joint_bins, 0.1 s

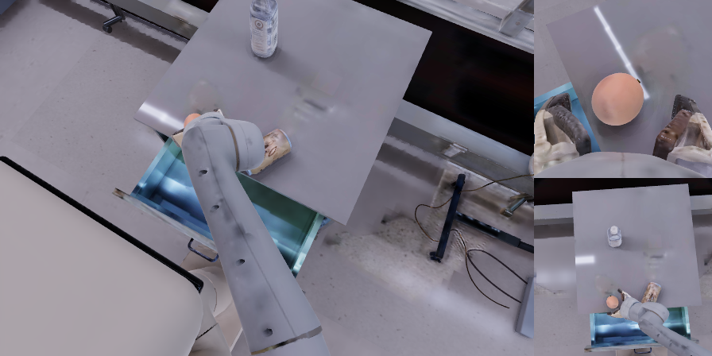R joints -28 4 76 97 11 43 -21, 386 159 35, 28 60 -75, 90 -43 0, 102. Camera 192 -141 657, 25 14 -96, 50 -87 0

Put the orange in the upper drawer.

129 128 128 129 127 127 130 96
